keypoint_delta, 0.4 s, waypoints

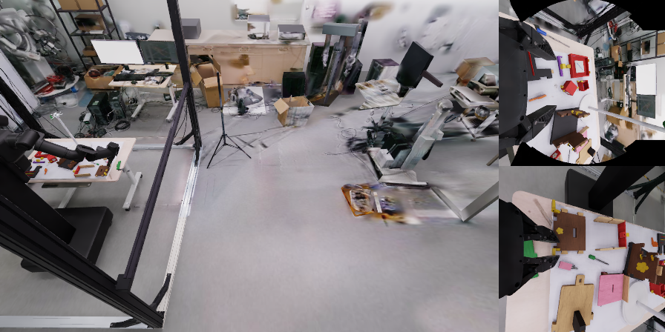R -1333 1683 1546, -50 87 -3, -5 1 100, 34. L -1973 1547 1475, 10 59 80, 99 0 -12, 108. Camera 1713, 0 74 67, 100 0 0

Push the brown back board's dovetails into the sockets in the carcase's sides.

R499503500498500535502500466
